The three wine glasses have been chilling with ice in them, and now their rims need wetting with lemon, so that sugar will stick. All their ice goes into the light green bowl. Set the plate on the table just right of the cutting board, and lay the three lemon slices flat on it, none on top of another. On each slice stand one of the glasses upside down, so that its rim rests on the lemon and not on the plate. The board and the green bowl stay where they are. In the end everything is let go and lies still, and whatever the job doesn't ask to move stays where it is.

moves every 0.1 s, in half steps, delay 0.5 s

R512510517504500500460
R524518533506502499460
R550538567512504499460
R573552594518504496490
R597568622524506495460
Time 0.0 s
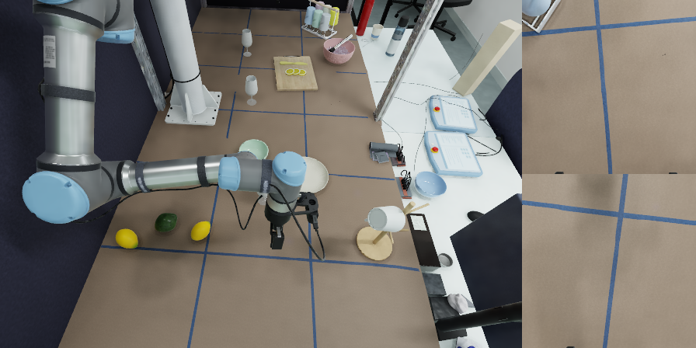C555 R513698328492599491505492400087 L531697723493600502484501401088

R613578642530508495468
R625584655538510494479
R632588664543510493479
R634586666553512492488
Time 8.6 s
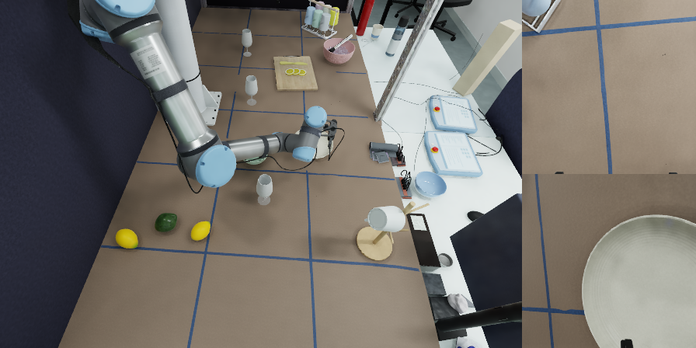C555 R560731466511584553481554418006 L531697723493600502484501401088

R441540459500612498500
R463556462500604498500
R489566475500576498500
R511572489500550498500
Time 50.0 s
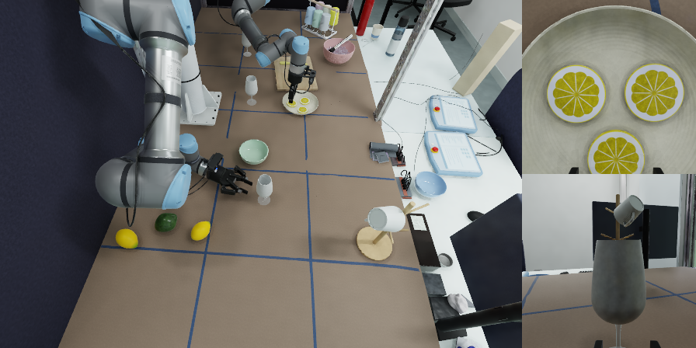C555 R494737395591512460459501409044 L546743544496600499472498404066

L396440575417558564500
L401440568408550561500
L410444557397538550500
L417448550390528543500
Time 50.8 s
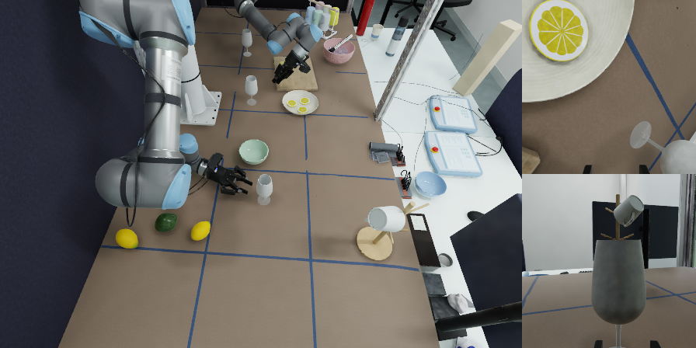C555 R494737395591512460459501409044 L522729562438575476446437444044

L459496509393476484500
L458512503392466468500
L462522502392456454500
L462534500398450439500
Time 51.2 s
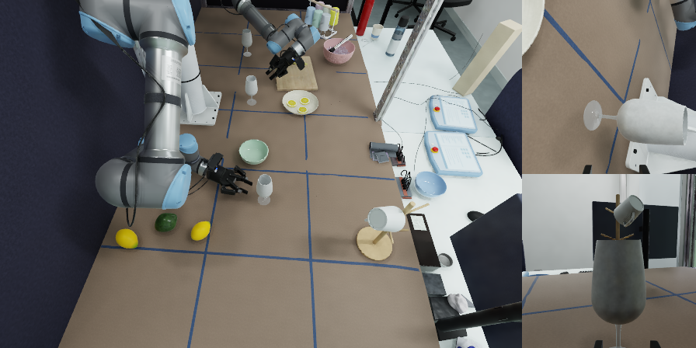C555 R494737395591512460459501409044 L513724567425550457454414481044

L462542502407444426500
L458544503419440413500
L454542505431438405500
L451534508444438396500
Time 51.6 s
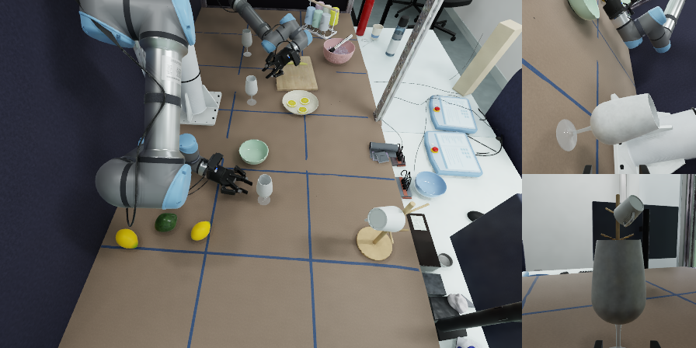C555 R494737395591512460459501409044 L508722569429530436452413512044

L447526510453438393500
L449532496466446401500
L454540481478454414500
L466550466487468439500
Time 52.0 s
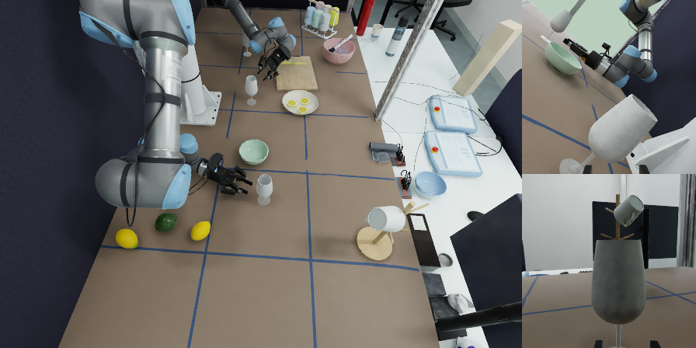C555 R494737395591512460459501409044 L503726568451516414429437530044

L475558457494480462500
L484546464498490480500
L491534473499494490500
L494520483
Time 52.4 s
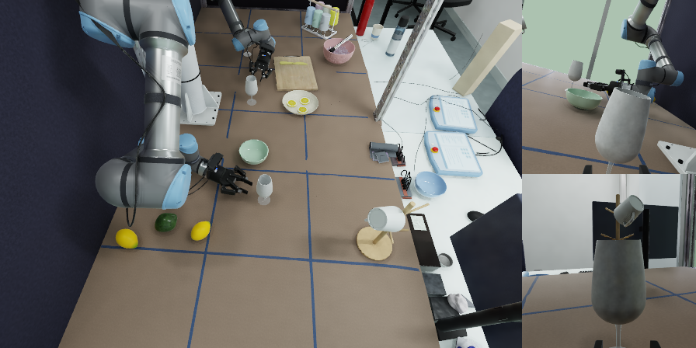C555 R494737395591512460459501409044 L497730569480510403404478518044

L497512490
L497506494
L497504494
L498502496
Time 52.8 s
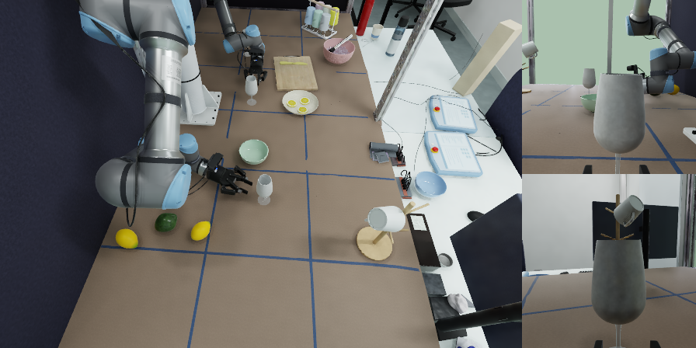C555 R494737395591512460459501409044 L494736565492509401400499508044

hold
hold
hold
hold
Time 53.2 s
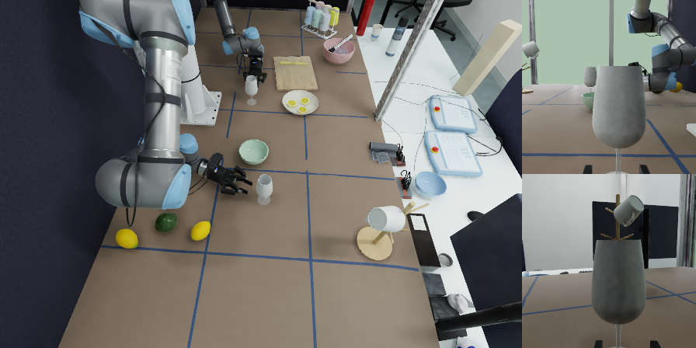C555 R494737395591512460459501409044 L494738563493509401400500507044

hold
L496506482
L492514465
L489524437
L486532415
L488528413
L490522419
L492516430
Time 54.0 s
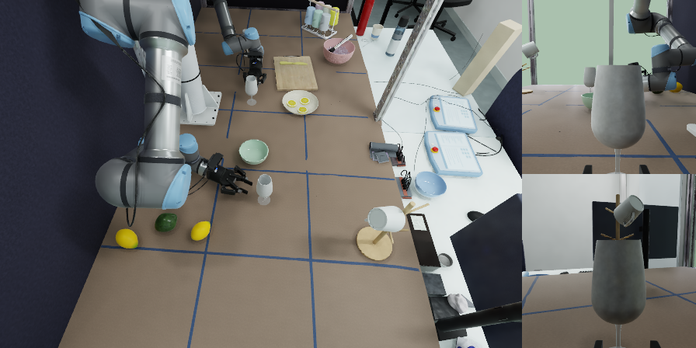C555 R494737395591512460459501409044 L493738562493508401400500507044

L495512440
L497508458
L497504474
L498502486
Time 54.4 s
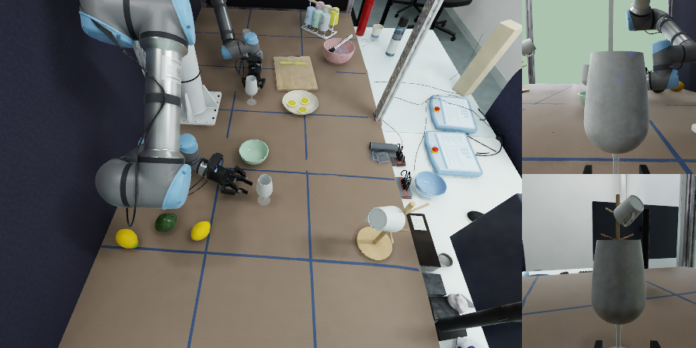C555 R494737395591512460459501409044 L492741554493508401400500507044

L499502494
L500502498500500500460
L500502498500500500460
L500502500500500500460
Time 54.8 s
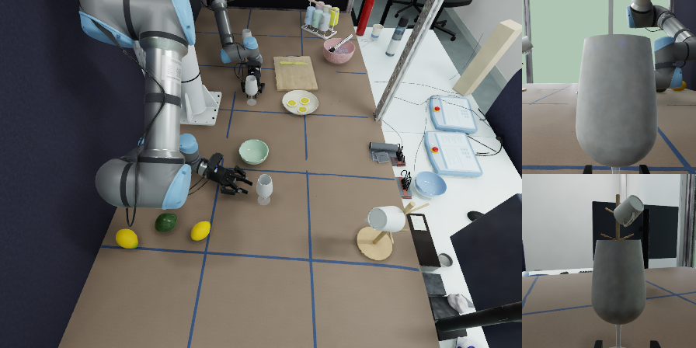C555 R494737395591512460459501409044 L491742546493508401400500507044

hold
L500500500500500500471
L500498500500500500486
L500498500500500500490
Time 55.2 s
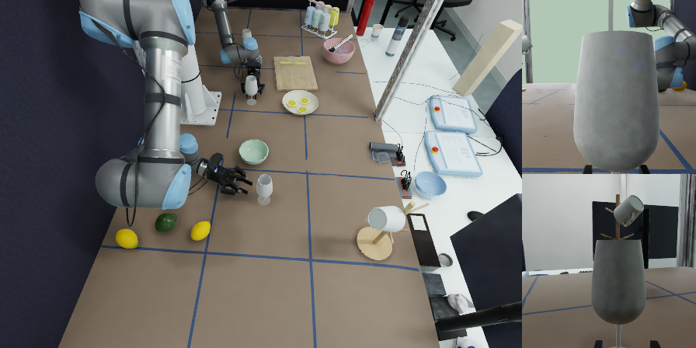C555 R494737395591512460459501409044 L491743545493508401400500507044

L500498500500500500490
L500498500500500500490
hold
hold
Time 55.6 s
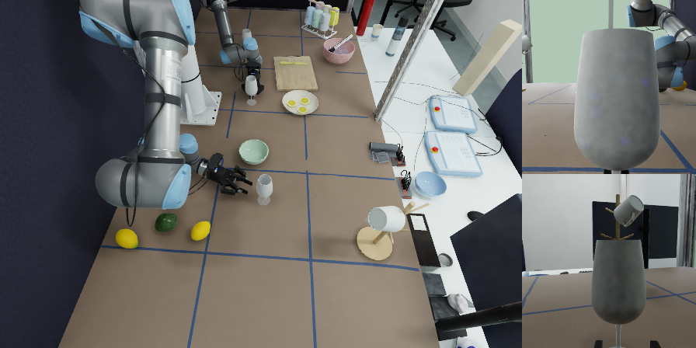C555 R494737395591512460459501409044 L491743545493508401400500507011

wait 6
L500478500
L500456500
L486440469503506510490
L475430439506514517490
L453442391512522533490
L436454350515530543490
L425466322518536552490
L417476304521540556490
L412484297521542560490
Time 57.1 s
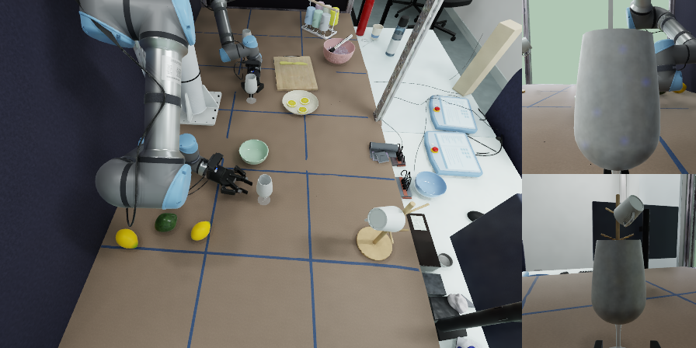C555 R494737395591512460459501409044 L490739544492509401400499507011

L409486293523542560490
L409486291523544560490
L405486290523544562490
L409484291526542567490
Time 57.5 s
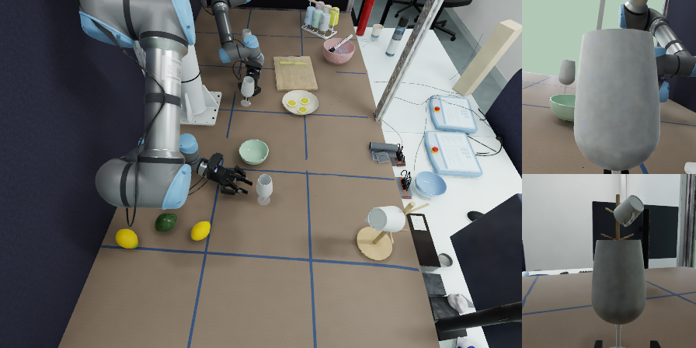C555 R494737395591512460459501409044 L483733528479512403403482518011

L413482293529542573490
L435480326538532582490
L457478358547526589490
L482476399557516594490
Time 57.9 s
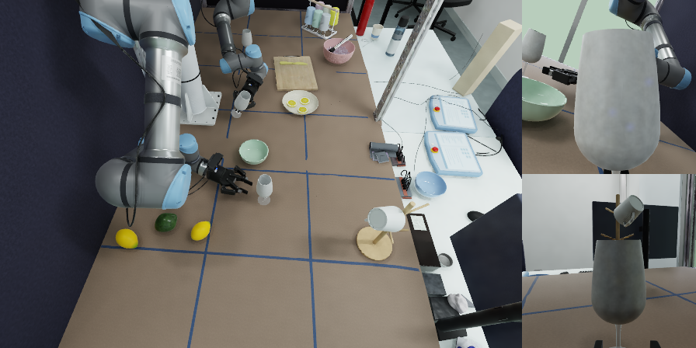C555 R494737395591512460459501409044 L473732503460513409415457532011

L500476430564510597490
L518472448568506597490
L533468458570502597490
L545458458570502597490
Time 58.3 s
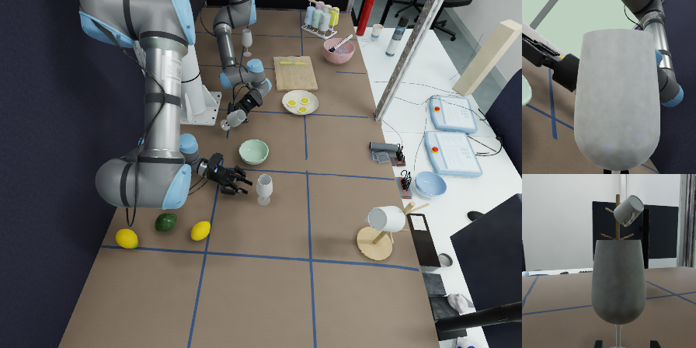C555 R494737395591512460459501409044 L463730479442508419439430537011

L555448455570500597490
L563448452567500595490
L567450450565500591490
L563456452558500580490
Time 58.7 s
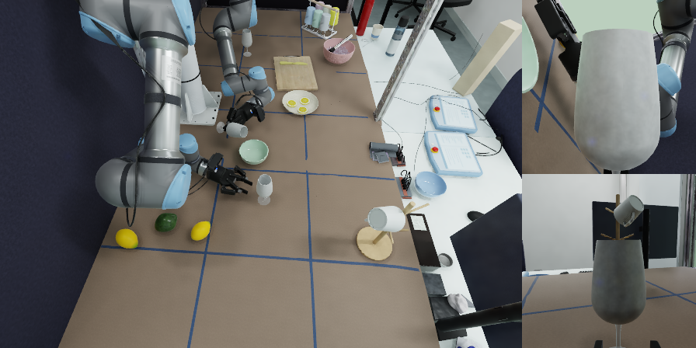C555 R494737395591512460459501409044 L462728469436503423474405518011

L557462457550500569490
L552466462541500558490
L546470466536500550490
L543470469532500547490
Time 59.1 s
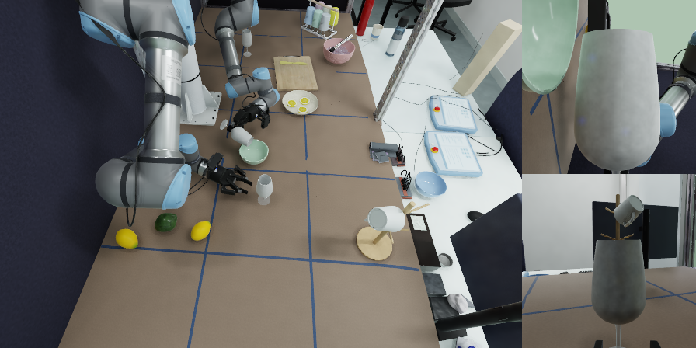C555 R494737395591512460459501409044 L468723464435499424514402489011

L541470469531500543490
L539470471531500543490
L539470471531500541490
L541468469531500543490
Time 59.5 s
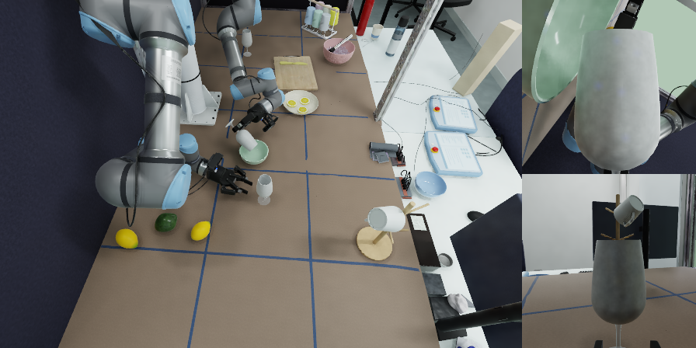C555 R494737395591512460459501409044 L474718459436496424543415468011

L541466469531500545490
L548456464536500552490
L556448459541500558490
L564430458543500559490
